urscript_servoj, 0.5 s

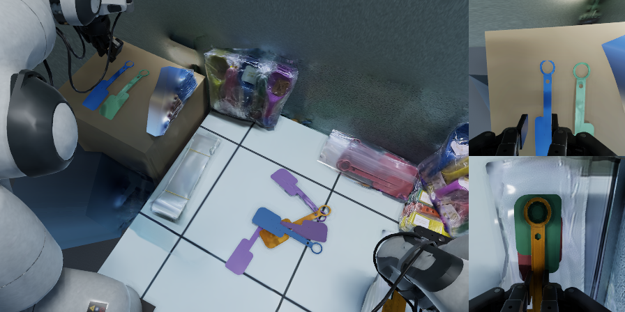R joints -3 4 -13 -155 5 156 -23, 376 -370 32, -3 3 -100, 3 -100 -3, 15. L joints 17 14 13 -104 4 124 32, 559 588 250, 5 13 -99, -8 -99 -14, 32. Camera 84 -38 954, 43 20 -88, 43 -90 0
servoj([-0.0515, 0.0721, -0.2310, -2.7123, 0.0917, 2.7260, -0.4004]) # right
rq_move(213) # right
servoj([0.2978, 0.2368, 0.2190, -1.8236, 0.0615, 2.1584, 0.5541]) # left
rq_move(164) # left

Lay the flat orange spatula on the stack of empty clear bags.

servoj([-0.0500, 0.0549, -0.2331, -2.7165, 0.0825, 2.7169, -0.3923]) # right
rq_move(162) # right
